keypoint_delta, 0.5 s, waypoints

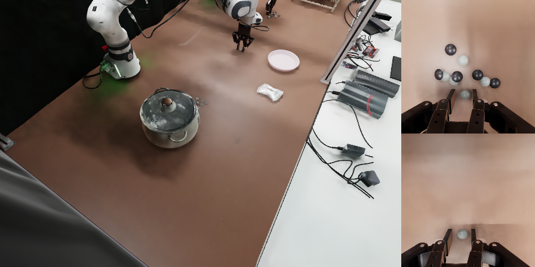R 256 842 1182, 0 100 0, 84 0 -55, 34. L 506 843 1611, 0 100 0, -58 0 -82, 32. Camera 855, 0 84 54, 100 0 0

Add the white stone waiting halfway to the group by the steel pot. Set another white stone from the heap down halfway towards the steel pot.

R500500500528500482472500519 L499499500516500525479500474
